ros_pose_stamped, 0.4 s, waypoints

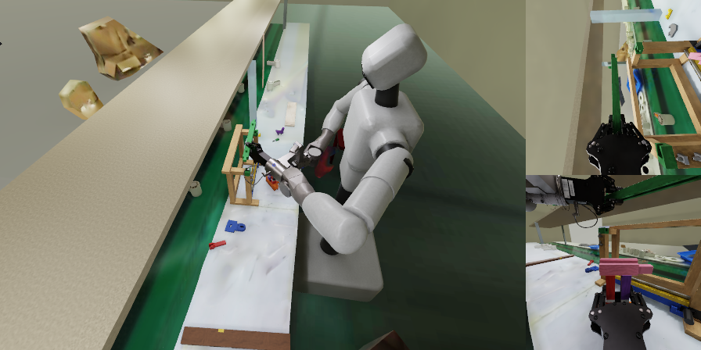R 379 -24 77, 77 64 0, 64 -77 0, 49. L 475 48 296, 74 -67 0, 0 0 -100, 17. Camera 303 798 906, 10 -70 -71, -99 -15 0
right_pose: {position: {x: 0.3788, y: -0.0242, z: 0.0767}, orientation: {x: -0.664, y: -0.241, z: -0.665, w: 0.241}}
right_gripper: {position: 0.0493}
left_pose: {position: {x: 0.4751, y: 0.0485, z: 0.2962}, orientation: {x: -0.288, y: 0.647, z: -0.645, w: 0.288}}
left_gripper: {position: 0.0174}

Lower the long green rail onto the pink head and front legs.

right_pose: {position: {x: 0.3799, y: -0.0236, z: 0.1060}, orientation: {x: -0.664, y: -0.241, z: -0.666, w: 0.241}}
right_gripper: {position: 0.0068}
left_pose: {position: {x: 0.4750, y: 0.0483, z: 0.2960}, orientation: {x: -0.288, y: 0.647, z: -0.645, w: 0.288}}
left_gripper: {position: 0.0000}
